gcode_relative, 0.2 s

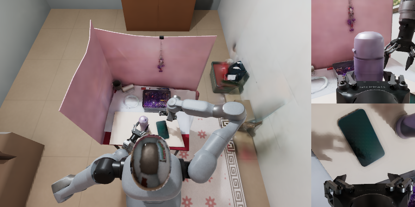R 427 -92 83, 11 14 -98, 25 95 17, 98. L 360 75 138, 87 -47 -14, -47 -88 0, 69. Camera -84 -18 1294, 47 1 -88, 2 -100 0

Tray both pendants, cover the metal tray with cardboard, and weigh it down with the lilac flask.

T1 G91 G1 X-23.4 Y6.2 Z-0.3 A-2.9 B-2.9 C7.3 S98.0
T2 G91 G1 X0.0 Y0.0 Z0.0 A0.0 B0.0 C0.0 S27.5
